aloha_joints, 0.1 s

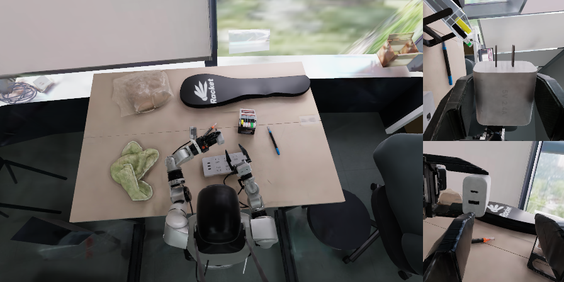R joints -5 -8 9 -26 -1 2 10, 318 -75 151, 90 38 21, 35 -92 17, 56. L joints -55 7 26 31 -95 73 16, 380 -14 160, 47 -88 5, -8 1 100, 48. Camera -29 13 1066, 39 0 -92, -4 -100 -2
[-0.957, 0.118, 0.459, 0.536, -1.657, 1.274, 0.271, 0.59, -0.085, -0.141, 0.153, -0.460, -0.012, 0.032, 0.171, 0.68]

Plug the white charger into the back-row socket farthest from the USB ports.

[-0.944, 0.053, 0.461, 0.496, -1.657, 1.226, 0.238, 0.05, -0.121, -0.118, 0.180, -0.426, -0.037, 0.000, 0.154, 0.69]
